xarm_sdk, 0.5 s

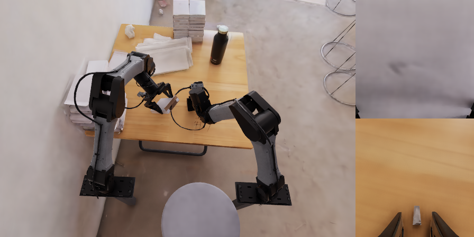R 449 -34 13, 79 18 -59, 22 -98 0, 27. L 351 98 89, -37 -62 -69, 87 -50 -2, 86. Camera -143 26 867, 48 2 -88, 4 -100 0
right.set_servo_cartesian([449.0, -34.3, 13.1, 179.6, -54.1, 13.0])
right.set_gripper_position(236)
left.set_servo_cartesian([351.2, 98.3, 89.1, -178.6, 46.5, 61.0])
left.set_gripper_position(747)

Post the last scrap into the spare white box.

right.set_servo_cartesian([437.5, -32.9, 40.9, 179.4, -56.5, 13.1])
right.set_gripper_position(16)
left.set_servo_cartesian([351.3, 98.1, 89.2, -178.6, 46.5, 61.0])
left.set_gripper_position(725)
